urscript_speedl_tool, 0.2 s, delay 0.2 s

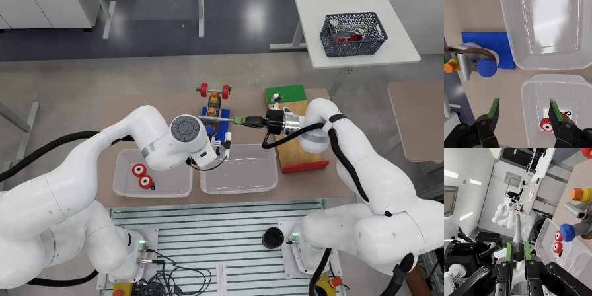R 66 870 528, -99 -1 12, 4 93 38, 17. L -75 897 432, 3 95 31, -15 31 -94, 69. Camera 1179, 1 90 43, 100 -1 0

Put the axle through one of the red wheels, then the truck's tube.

speedl(in_tool([0.000, 0.000, 0.000, 0.00, 0.00, 0.00]), a=5) # right
rq_move(254) # right
speedl(in_tool([-0.053, 0.030, 0.038, -0.04, 0.04, 0.16]), a=5) # left
rq_move(51) # left
